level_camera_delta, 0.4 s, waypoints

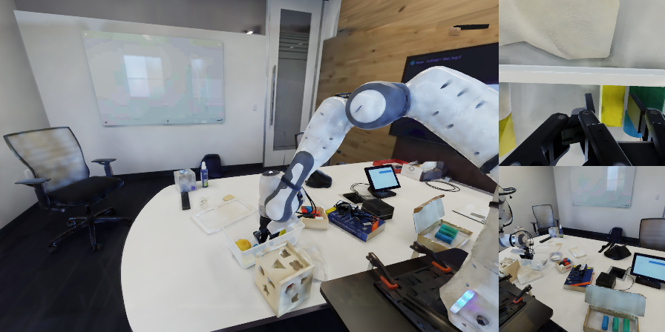R 91 631 705, 1 100 -1, -84 1 -54, 38. Camera 671, 1 35 94, 100 -2 0

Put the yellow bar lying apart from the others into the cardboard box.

R497517501501500501499
